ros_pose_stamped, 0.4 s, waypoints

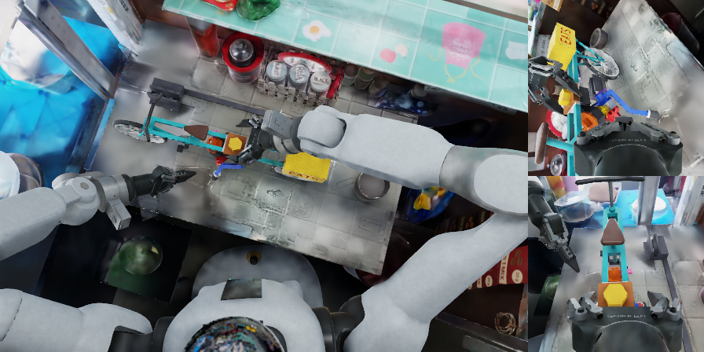R 428 19 194, 19 65 -74, 94 -33 -5, 83. L 360 125 155, 26 -76 -60, -48 43 -76, 0. Camera 160 -41 1182, 17 -1 -98, -6 -100 0
right_pose: {position: {x: 0.4284, y: 0.0192, z: 0.1941}, orientation: {x: -0.766, y: -0.530, z: -0.282, w: 0.230}}
right_gripper: {position: 0.0829}
left_pose: {position: {x: 0.3599, y: 0.1255, z: 0.1549}, orientation: {x: 0.284, y: -0.847, z: 0.450, w: 0.000}}
left_gripper: {position: 0.0000}

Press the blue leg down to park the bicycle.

right_pose: {position: {x: 0.4266, y: 0.0176, z: 0.1962}, orientation: {x: -0.767, y: -0.530, z: -0.280, w: 0.231}}
right_gripper: {position: 0.0836}
left_pose: {position: {x: 0.3598, y: 0.1256, z: 0.1546}, orientation: {x: 0.285, y: -0.847, z: 0.449, w: 0.000}}
